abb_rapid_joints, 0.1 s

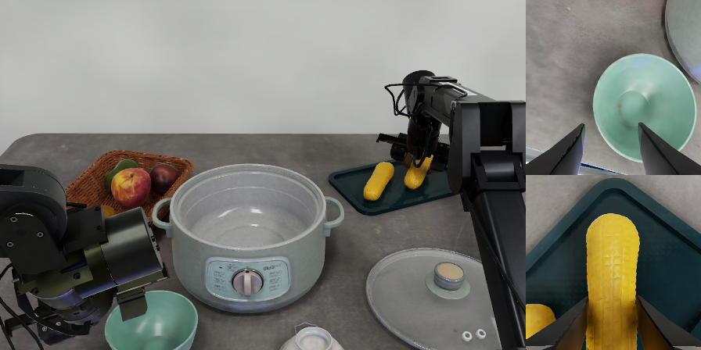R joints -3 150 140 -48 6 25, 626 -349 36, 48 -18 -86, -46 -88 -7, 35. L joints -73 58 42 -63 -31 -88, 138 170 117, 55 1 -83, 26 -95 17, 37. Camera -331 -7 581, 86 -2 -50, -2 -100 0
T_ROB_R: MoveAbsJ [-2.7,149.7,139.8,-47.6,6.3,25.1], vmax, fine, tool0;
T_ROB_R: g_MoveTo 34.5;
T_ROB_L: MoveAbsJ [-72.8,57.6,42.4,-63.2,-31.4,-88.0], vmax, fine, tool0;
T_ROB_L: g_MoveTo 36.9;

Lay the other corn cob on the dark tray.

T_ROB_R: MoveAbsJ [-2.8,149.8,138.9,-45.9,5.5,25.0], vmax, fine, tool0;
T_ROB_R: g_MoveTo 0.0;
T_ROB_L: MoveAbsJ [-74.0,61.8,47.0,-66.6,-27.1,-91.1], vmax, fine, tool0;
T_ROB_L: g_MoveTo 36.5;
